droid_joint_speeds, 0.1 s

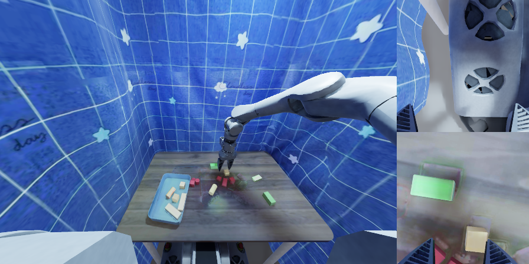R joints 32 -22 -134 -71 155 -47 -32, 412 -141 66, 8 2 -100, 20 -98 0, 60. L joints 117 0 0 -106 -1 55 1, -89 241 -283, 7 2 -100, 1 -100 -2, 119. Base. Camera -121 23 648, 87 1 -49, 0 -100 -1

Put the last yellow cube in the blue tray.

[0.03, -0.08, -0.06, -0.03, 0.11, 0.08, -0.06, 0.50, 0.00, 0.00, 0.00, 0.00, 0.00, 0.00, 0.00, 0.01, 0.000, 0.000, 0.00]
